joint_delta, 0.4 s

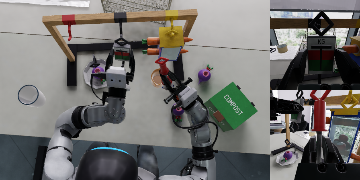R joints -18 -38 -1 -15 42 3 30, 331 -104 208, 69 69 24, 69 -72 8, 8. L joints -60 18 -35 -30 -55 41 79, 358 21 264, 100 -1 8, -1 -100 1, 46. Camera 86 -43 927, 24 2 -97, 10 -100 0

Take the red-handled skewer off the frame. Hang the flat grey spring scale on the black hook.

R500500500500500500500492 L518487517530546490443455
